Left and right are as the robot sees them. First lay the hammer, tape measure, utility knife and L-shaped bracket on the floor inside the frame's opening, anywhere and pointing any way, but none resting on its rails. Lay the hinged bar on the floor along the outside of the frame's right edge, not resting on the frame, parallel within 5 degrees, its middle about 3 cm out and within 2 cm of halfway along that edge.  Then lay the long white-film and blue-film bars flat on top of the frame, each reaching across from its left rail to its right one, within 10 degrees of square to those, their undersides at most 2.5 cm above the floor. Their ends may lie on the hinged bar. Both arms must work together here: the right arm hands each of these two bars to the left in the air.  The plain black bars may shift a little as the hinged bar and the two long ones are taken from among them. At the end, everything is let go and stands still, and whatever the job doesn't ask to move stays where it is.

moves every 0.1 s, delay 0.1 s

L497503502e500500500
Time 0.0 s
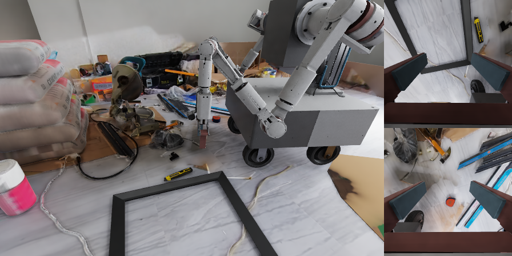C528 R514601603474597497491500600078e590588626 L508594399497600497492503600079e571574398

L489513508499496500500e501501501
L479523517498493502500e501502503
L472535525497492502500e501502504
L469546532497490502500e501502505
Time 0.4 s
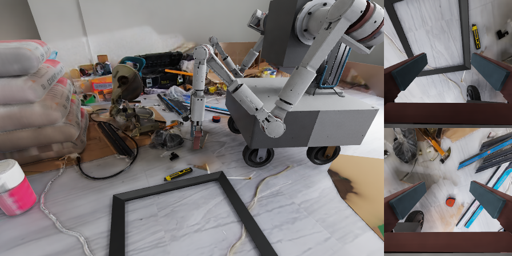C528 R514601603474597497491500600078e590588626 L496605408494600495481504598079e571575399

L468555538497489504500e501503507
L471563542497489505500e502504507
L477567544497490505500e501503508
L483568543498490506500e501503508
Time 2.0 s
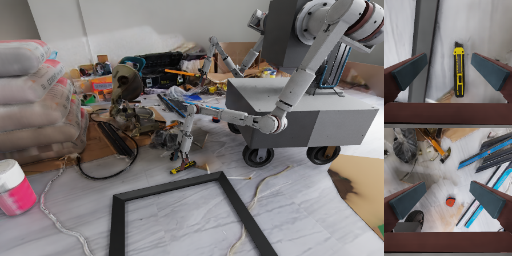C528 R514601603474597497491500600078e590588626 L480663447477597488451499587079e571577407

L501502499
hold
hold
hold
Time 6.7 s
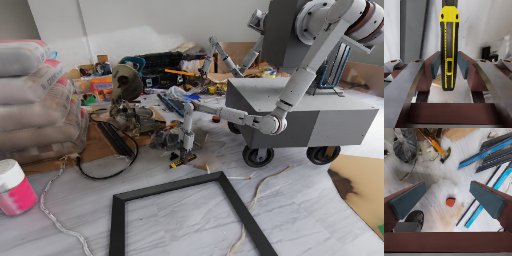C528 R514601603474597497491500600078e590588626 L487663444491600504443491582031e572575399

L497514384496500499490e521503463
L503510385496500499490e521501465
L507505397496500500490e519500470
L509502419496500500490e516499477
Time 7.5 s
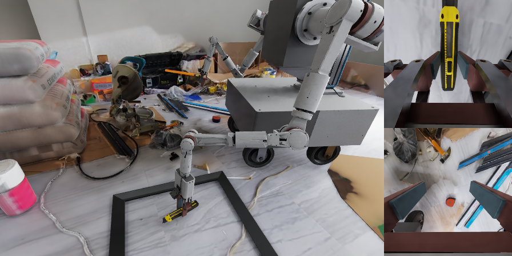C528 R514601603474597497491500600078e590588626 L489668382492600495444499583031e583576381

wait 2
L500506499499500501490
L500512499
L501512500499500501490
L501512500
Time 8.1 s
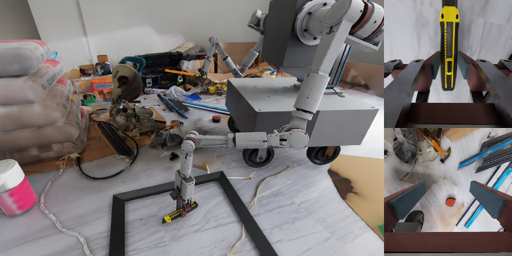C528 R514601603474597497491500600078e590588626 L489672382490599494444499583031e583577382

L501513501
L501511500
L501505500500501500516
L500501500500500500516
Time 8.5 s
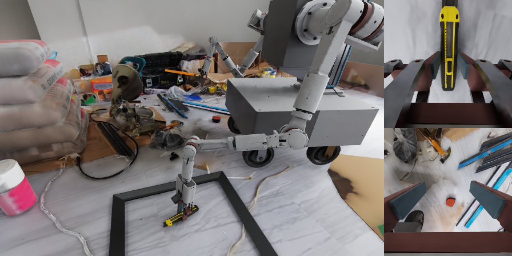C528 R514601603474597497491500600078e590588626 L490676382491599494444500583032e583577383

L500500500500500500514
hold
hold
hold
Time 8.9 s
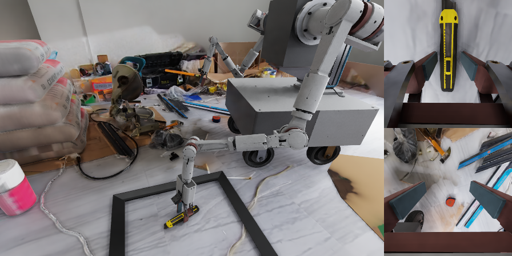C528 R514601603474597497491500600078e590588626 L490676382491599494444500583045e583577383

hold
L500488500
L500476500
L499473500
L499473499
L499485500
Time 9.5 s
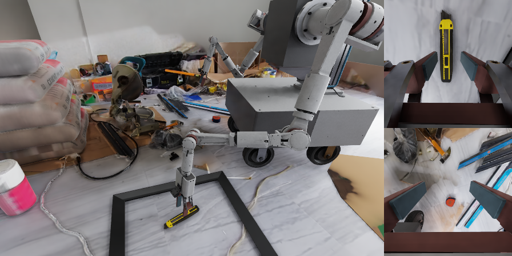C528 R514601603474597497491500600078e590588626 L489665383490599494445500584045e584577381

L499496500
hold
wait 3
L496501508500503500500e497500502
L486505529501511503500e492499506
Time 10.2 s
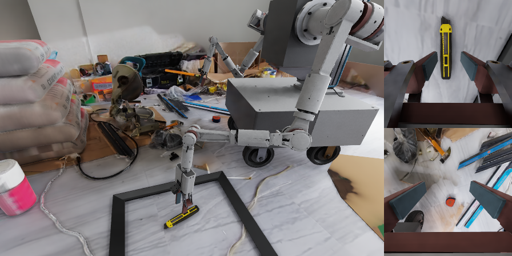C528 R514601603474597497491500600078e590588626 L489664383490599494446499584045e583576381

L474508557503521506500e487498510
L469509582505530507500e480496515
L467507600505537510500e475494519
L470505611504540512500e473492521
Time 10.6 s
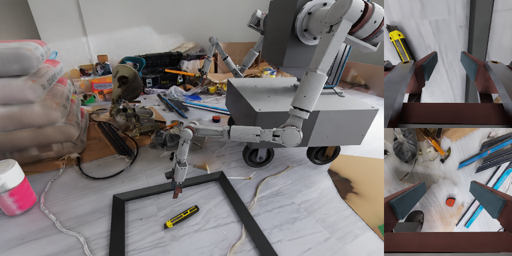C528 R514601603474597497491500600078e590588626 L474668423476596510496489599045e575574388

L477502618504541513500e471490524
L486499615503541515500e473489524
L494496606502539516500e476489523
L501495592501534514500e478489522
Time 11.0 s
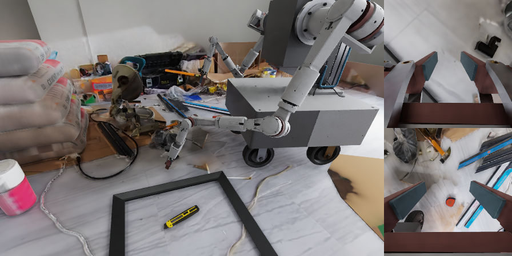C528 R514601603474597497491500600078e590588626 L468667466467590530550490586045e566570395

L504495573500528513500e481489520
L503495553500521511500e487492514
L503497530500512506500e492495509
L502499510500504502500e497498504
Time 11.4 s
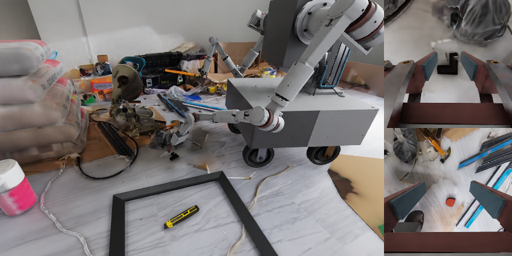C528 R514601603474597497491500600078e590588626 L469665490465585541576500565045e560567402

hold
hold
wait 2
L501506500
L502512500500501499500
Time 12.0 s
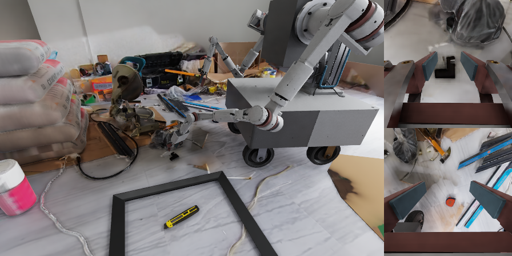C528 R514601603474597497491500600078e590588626 L468665490465584541576500565045e560567403

L503513501
L502508501e514514513
L502509501e517517516
L502513503
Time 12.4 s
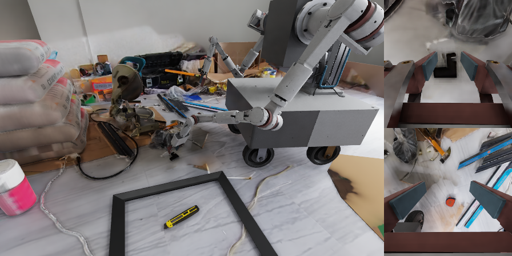C528 R514601603474597497491500600078e590588626 L470671491466585541577500564045e562570407

L501514501
L500509501
L501503500499501500460
L500500500499501500460
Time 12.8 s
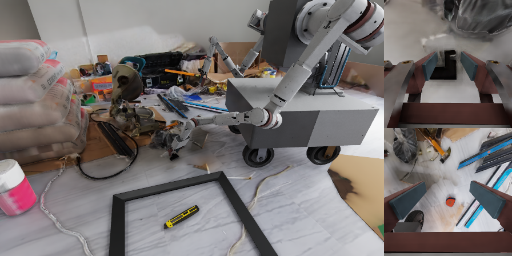C528 R514601603474597497491500600078e590588626 L470675491466585541577500564029e563571410

L500500500500500500467e503503503
L500500500500500500478e504504502
L500500500501500500478
L500500500500500500478
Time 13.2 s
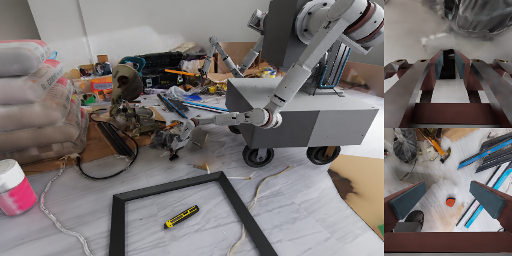C528 R514601603474597497491500600078e590588626 L470675491466585541577499564023e563572410

L500488500
L500476501
L499472501
L499472500e512508496
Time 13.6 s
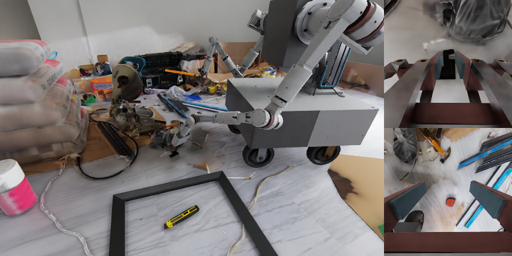C528 R514601603474597497491500600078e590588626 L470667491467585541577499564023e564572408

L499484500e511509502
L499497499
hold
hold
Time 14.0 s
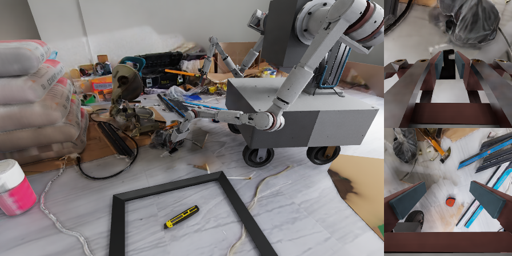C528 R514601603474597497491500600078e590588626 L470662491466585541577500564023e567574406

hold
L495500490500498500490e502501497
L483503464500492500490e505502491
L469506430500485500490e509503483
L463508399500480500490e512504477
L464508378500477500490e514503474
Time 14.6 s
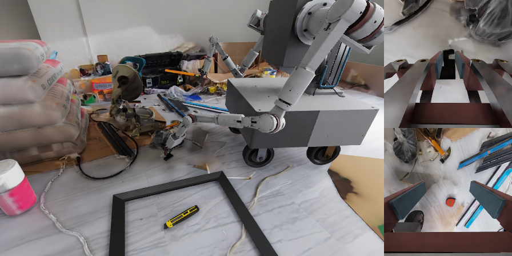C528 R514601603474597497491500600078e590588626 L458664465459584534563499578023e570575401

L471506366500475500490e515503473
L481504366500475500490e515502475
L492503378500477500490e514501478
L499501403499482501490e512501483
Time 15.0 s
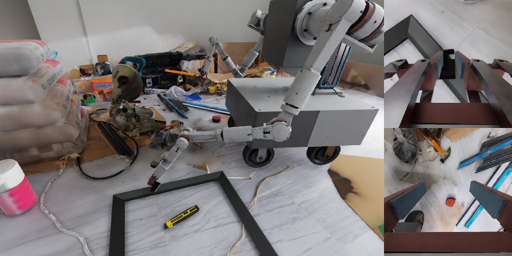C528 R514601603474597497491500600078e590588626 L450666409449584518531499595023e575575391

L501500442499490501490e507500490
L502500478500497500490e502500497
L501500496
hold
